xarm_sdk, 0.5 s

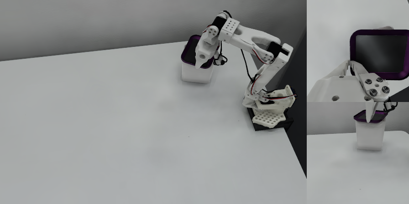R 150 -124 117, 14 -12 -98, -53 -85 3, 2. Camera 363 459 810, -8 -56 -83, -99 14 0
arm.set_servo_cartesian([149.9, -123.6, 117.2, 178.4, -10.3, -31.4])
arm.set_gripper_position(13)

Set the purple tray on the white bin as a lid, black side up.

arm.set_servo_cartesian([146.7, -109.8, 149.9, 177.9, -14.4, -29.5])
arm.set_gripper_position(162)
